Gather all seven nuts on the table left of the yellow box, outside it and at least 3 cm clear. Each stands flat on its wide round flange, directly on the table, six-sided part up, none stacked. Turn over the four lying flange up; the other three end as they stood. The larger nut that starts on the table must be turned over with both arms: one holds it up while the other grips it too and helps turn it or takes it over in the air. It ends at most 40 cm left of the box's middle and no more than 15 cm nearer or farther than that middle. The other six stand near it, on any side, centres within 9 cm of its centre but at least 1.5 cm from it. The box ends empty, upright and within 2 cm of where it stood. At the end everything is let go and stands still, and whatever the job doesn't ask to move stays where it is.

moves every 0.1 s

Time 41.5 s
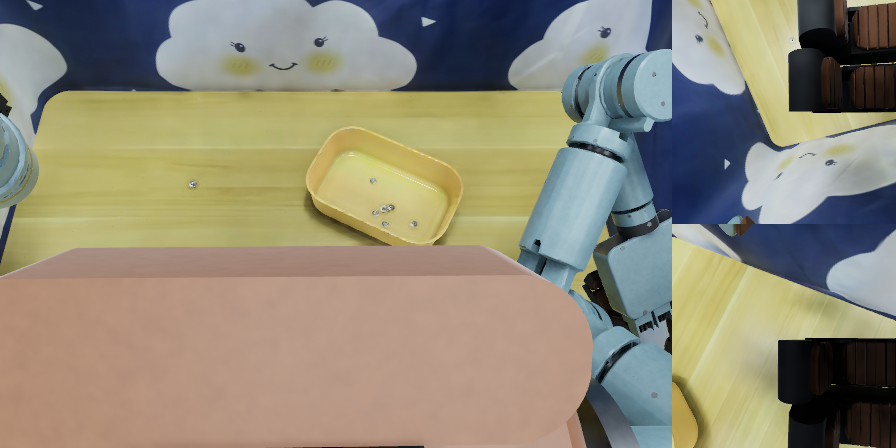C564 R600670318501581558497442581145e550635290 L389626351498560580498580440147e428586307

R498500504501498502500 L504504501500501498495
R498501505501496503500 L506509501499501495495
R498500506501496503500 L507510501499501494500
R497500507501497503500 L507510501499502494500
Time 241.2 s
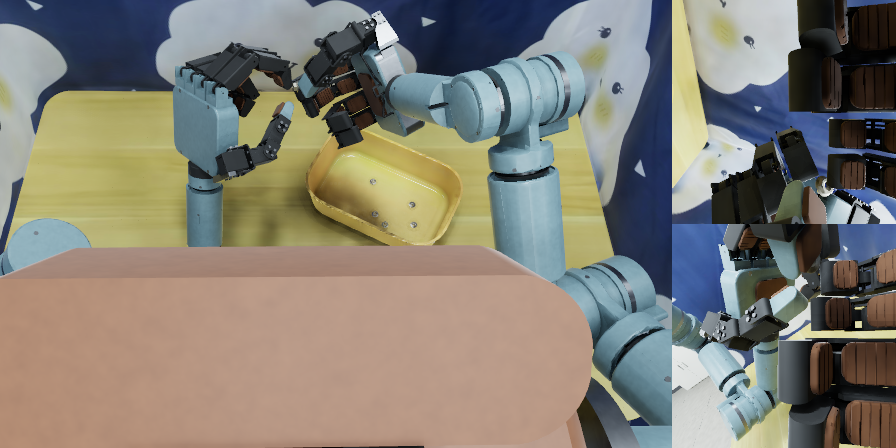C564 R487640365407507464508408461008e556642292 L484639365582533547484435574019e417644298

L500492507
L501494504
L502499501
L502501501
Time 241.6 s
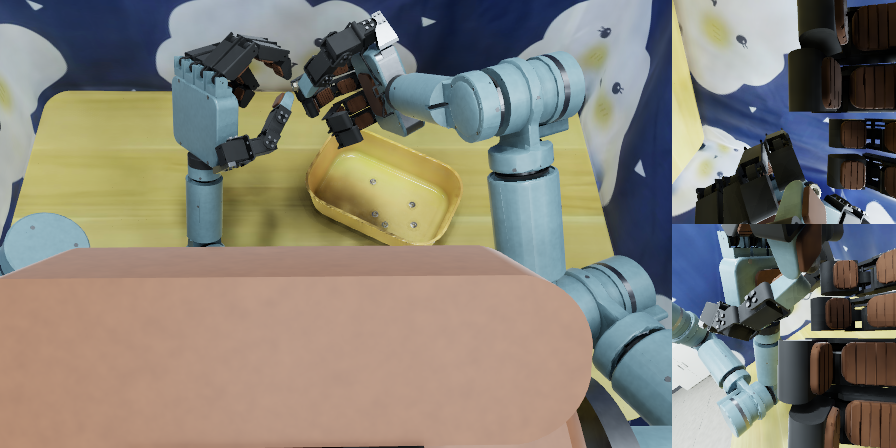C564 R487640365407507464508408461008e556642292 L484636367582532547483434574019e417643299

L502500500
L502500500
L502500501
L502500501
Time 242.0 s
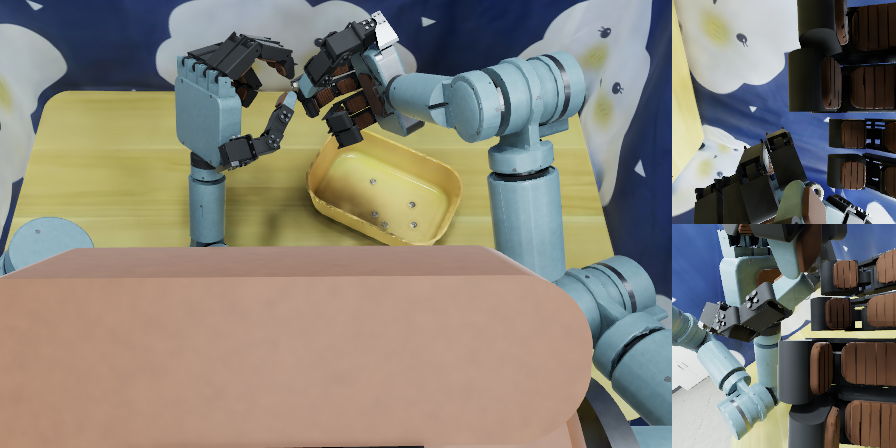C564 R487640365407507464508408461008e556642292 L485636367582532547483435574019e419644298

L502500501
L502500501
hold
hold
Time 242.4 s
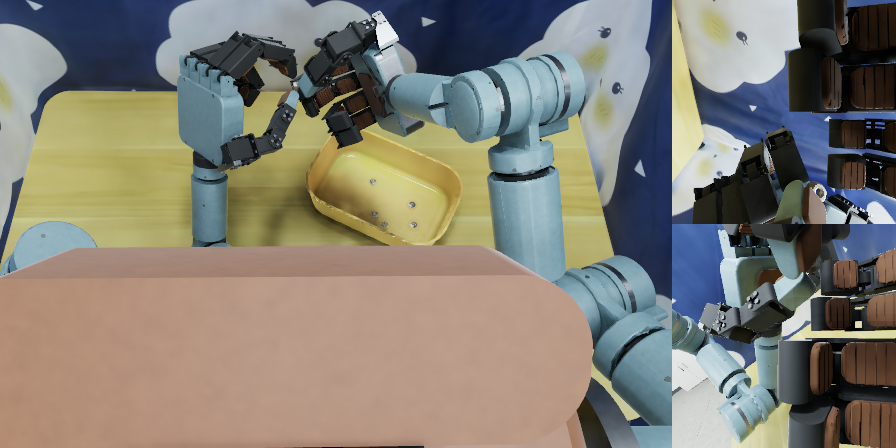C564 R487640365407507464508408461008e556642292 L486636367582532547483435574019e420644297

hold
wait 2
L502500500
L503500500501499501500
L502500500
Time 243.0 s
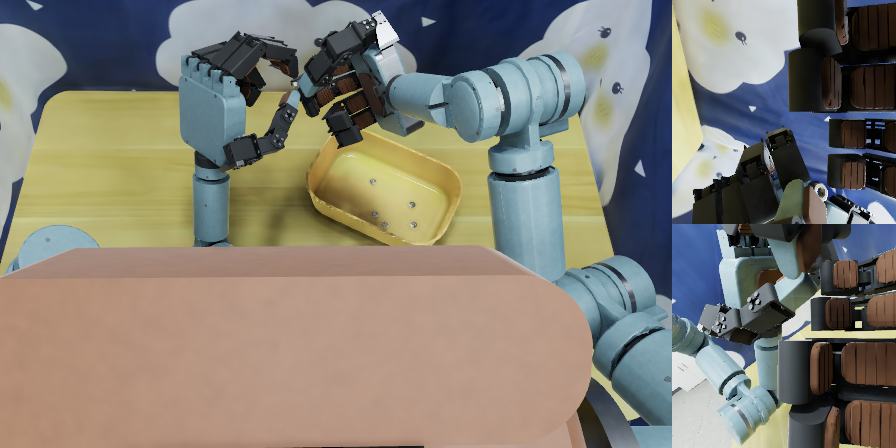C564 R487640365407507465508408461008e556642292 L486636367582532548483434573019e421644297

L502499500
hold
hold
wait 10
L500500500500500500490
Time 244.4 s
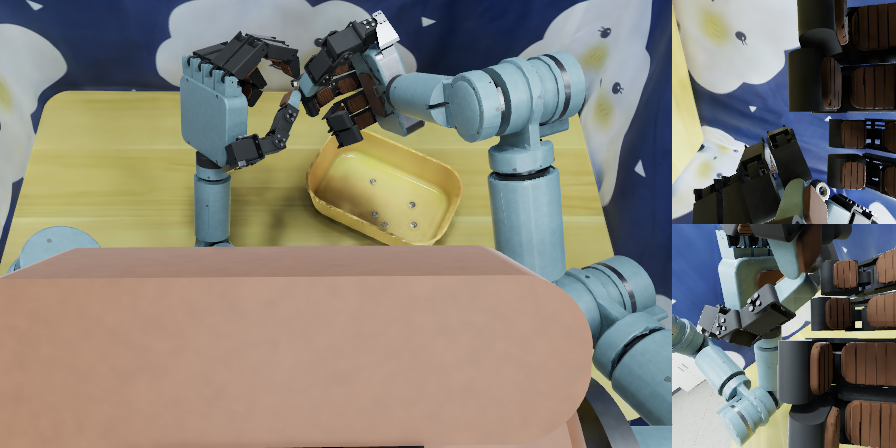C564 R487640365407507465508408461008e556642292 L487636367582533548483434573015e421644296

L500500500500500500490
hold
hold
hold
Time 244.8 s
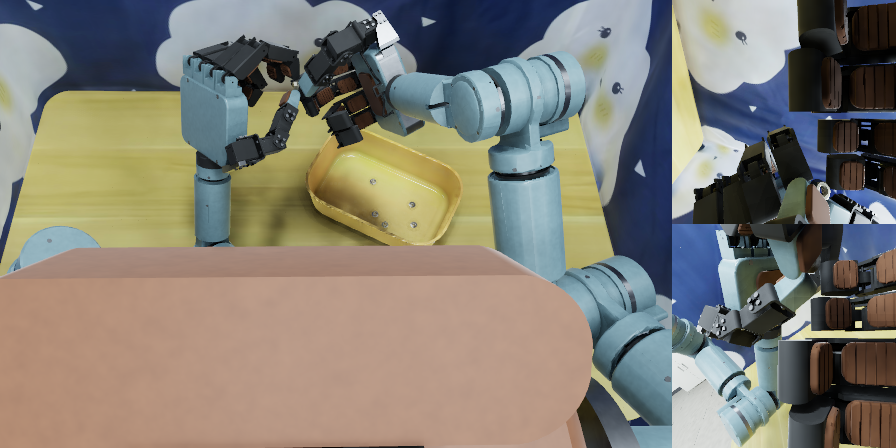C564 R487640365407507465508408461008e556642292 L487636367582533548483434573009e421644296

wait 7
R501500500500500500510
R501500500500500500510
R501500500500500500507
R502500500500500500505
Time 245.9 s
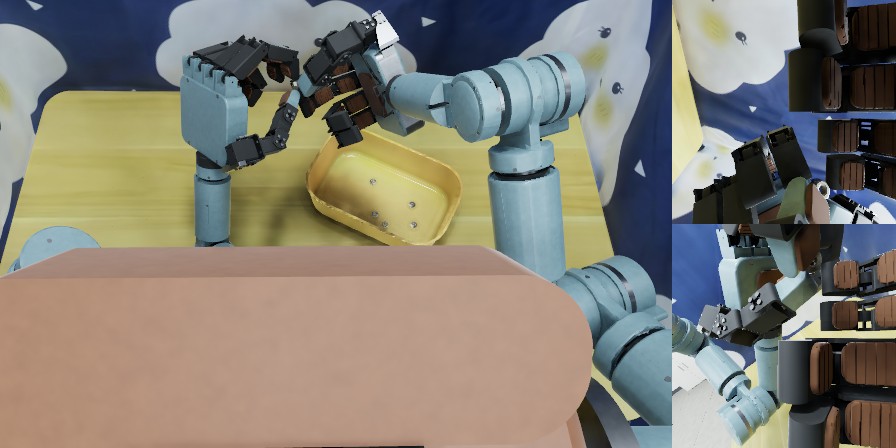C564 R487640365407507464508408461015e556642292 L487636367581533548483434573009e421644296

R504501500
R505501501
R505501501
R505501501
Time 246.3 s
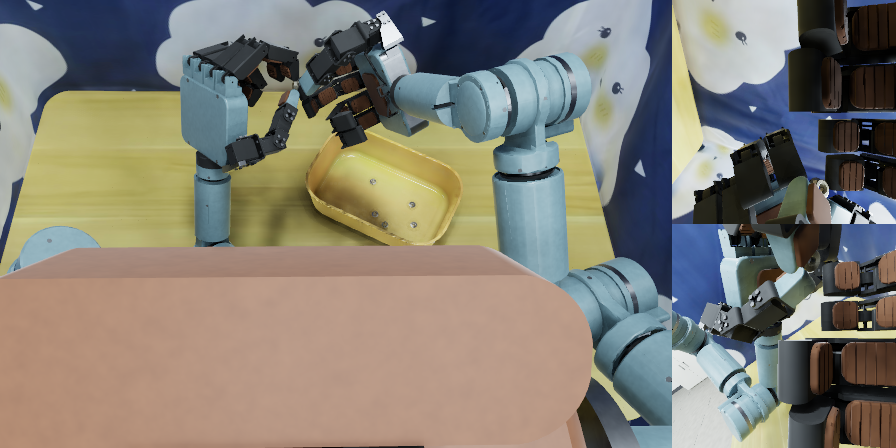C564 R488640365407507464508408461018e557642292 L487636367581533548483434573009e421644296

R505501501
R504501501
R504501501
R504501501e506502503
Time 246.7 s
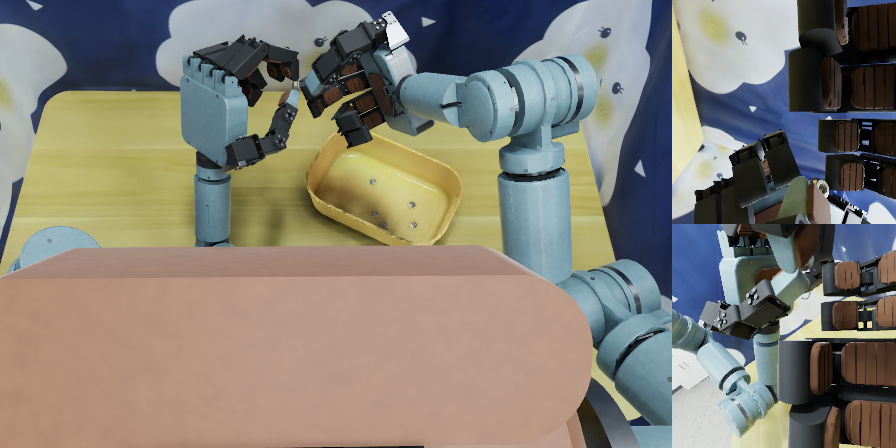C564 R490641365407507464508408461018e558643292 L487636367581533548483434573009e421644296

R503501500
R503501500
R503500500
R503500501
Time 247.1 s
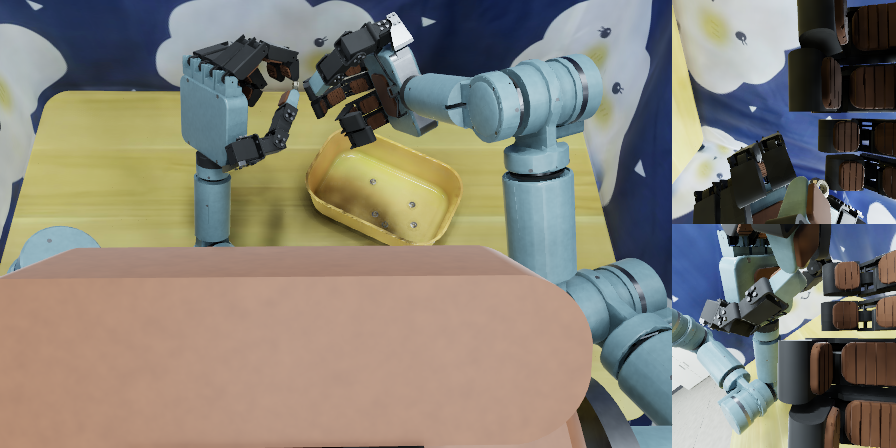C564 R491641365407507464508408461018e559644293 L487636367581533548483434573009e421644296

R502501501
R502501500
R503500500
R503500501
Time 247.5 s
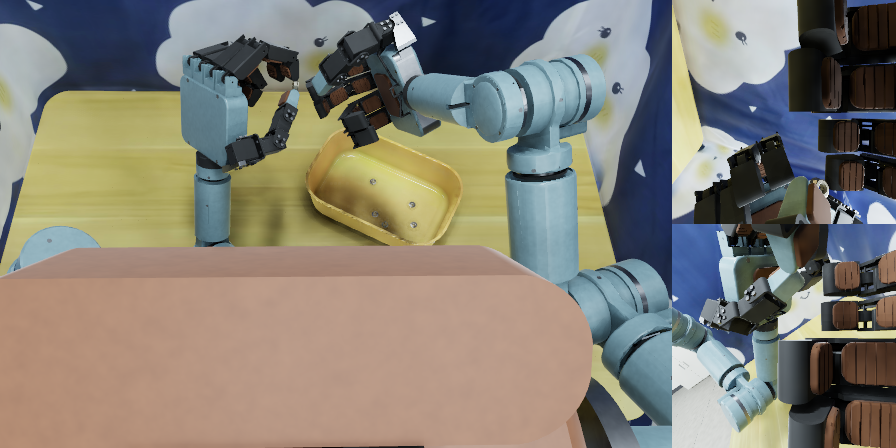C564 R492641366407507464508408461018e560644293 L487636367581533548483434573009e421644296

R503501501
R503501500
R502500500
R502500500
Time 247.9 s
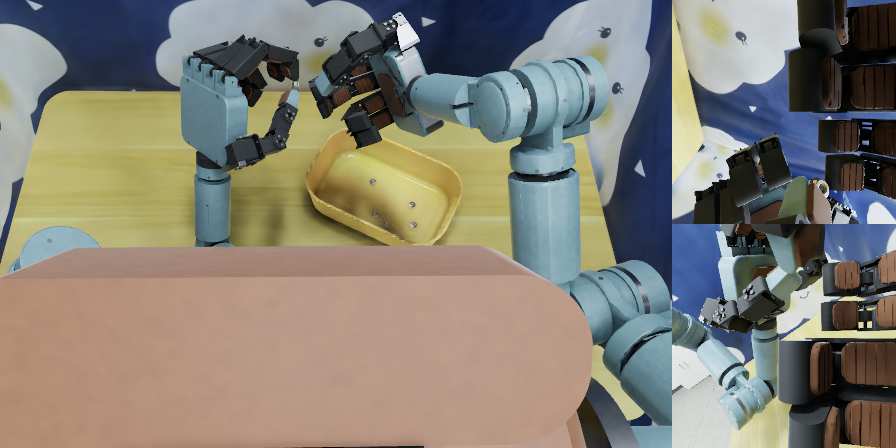C564 R493641366407507464508408461018e560644293 L487636367581533548483434573009e421644296

hold
hold
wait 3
R501504496501499496500 L498502499499500501500
R502509492502499492500 L496503499
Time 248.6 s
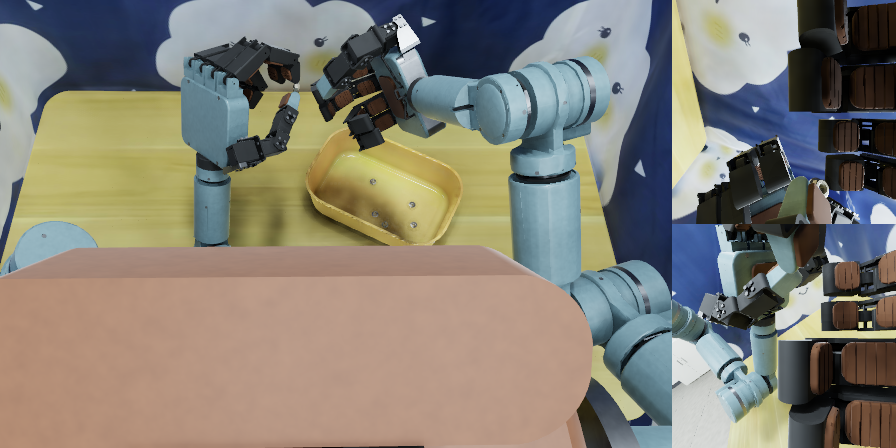C564 R493642365407509463506408461018e561644293 L487637367581534548484435574009e420644297

R502509491503499491500 L494502500499500502500
R501507493502499492500 L495502500
R499506492501499494500 L497502500500499501500
R498506489501499495500 L498504499499499502500
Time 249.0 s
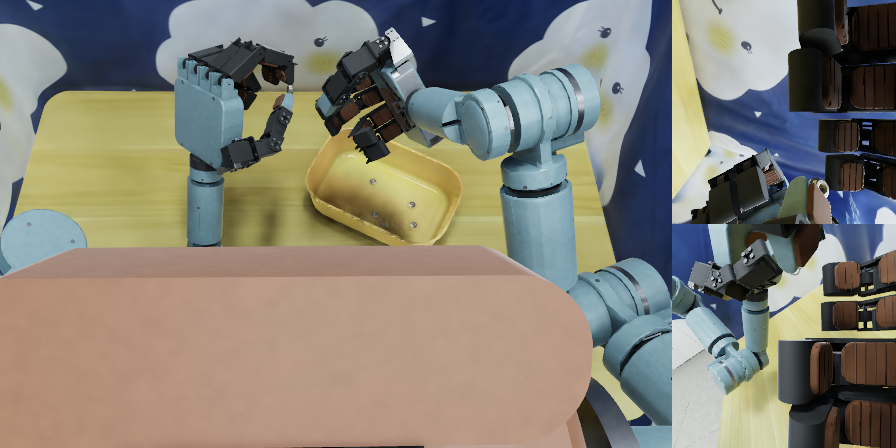C564 R494646361410523463495410458018e560645292 L485638367579537548485435574009e416642300

R497506488502499495500 L498504499
R497506488502499494500 L497503500499500501500
R498506488501499494500 L497504500499499502500
R497506488501499494500 L498504500499499502500
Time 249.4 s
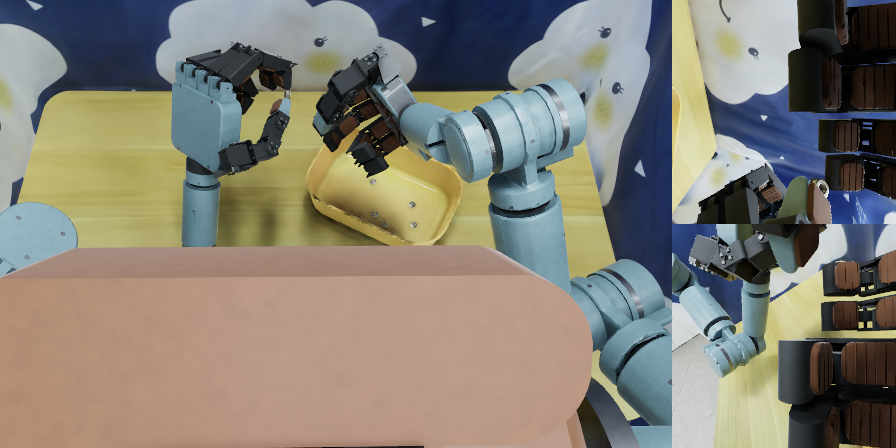C564 R494649357412530462488411455018e559646290 L484640367578539548486436575009e414642301

R498504493501500497500 L499502500
R498504493501500497500 L499503501499500501500
R498506490501499495500 L499505501499499502500
R498506488501499495500 L499505501499499502500
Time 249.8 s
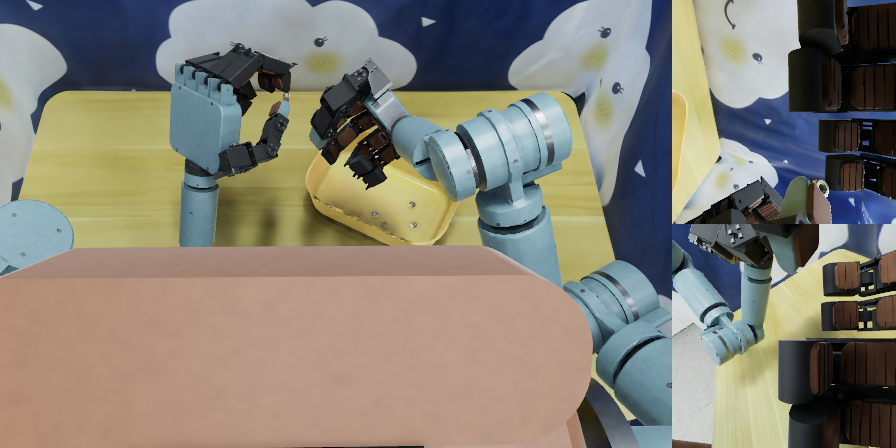C564 R493651352415538462482413454018e558647289 L484642367577542549487436576009e413641302

R498506488501500495500 L500505501499499502500
R498506488501499495500 L500506501499499503500
R498506488501499496500 L500506500498499502500
R498506488501499496500 L500505501498499502500
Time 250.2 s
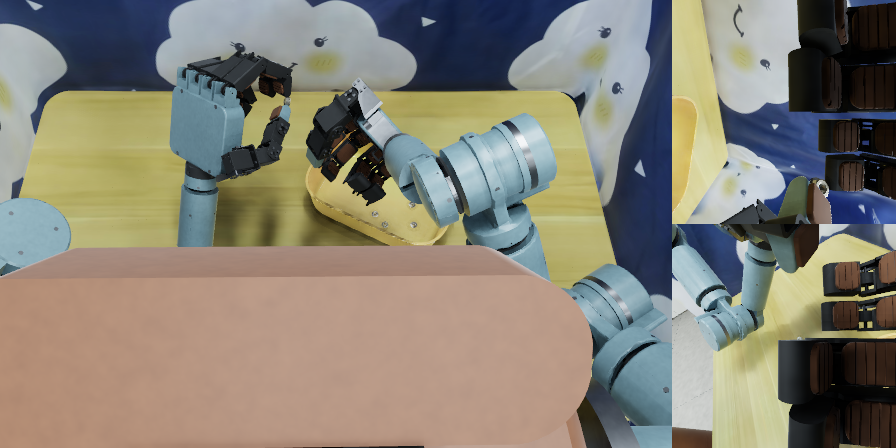C564 R492654347419544462476415452018e557648287 L484644367574546549488438577009e412641302

R500506489501499495500 L500505501
R502507489501500495500e503502502 L500505501499499502500
R503507489501499495500e505502502 L500506501499499502500
R504508490501499495500 L500505501499500502500
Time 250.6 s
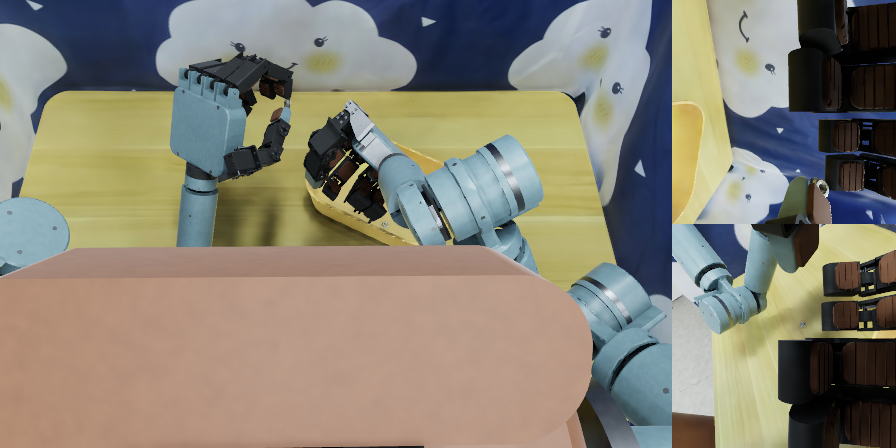C564 R493657342423551462471418451018e557649286 L484646368572549549489439578009e411641302

R504508490501500496500 L500505501499499502500
R504507489501499495500 L501505501498499502500
R503507489501499495500 L501506501
R502505493 L500503501e497503498
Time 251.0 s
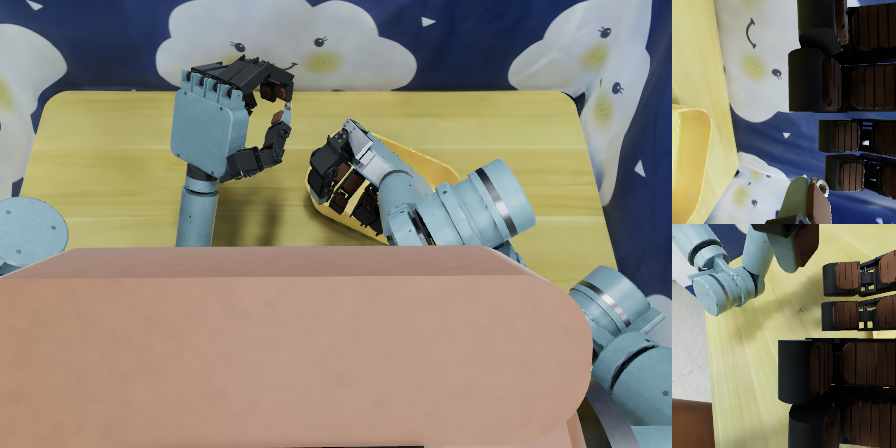C564 R495660338426556462466421449018e558650285 L484648368570551549489440579009e411641303

R505505497501499497500 L499504501499499502500
R510507499501499494500e508501506 L499505500498499503500
R512507499501499494500e509501507 L500505500498499502500
R512507500502499494500 L500505500498499502500
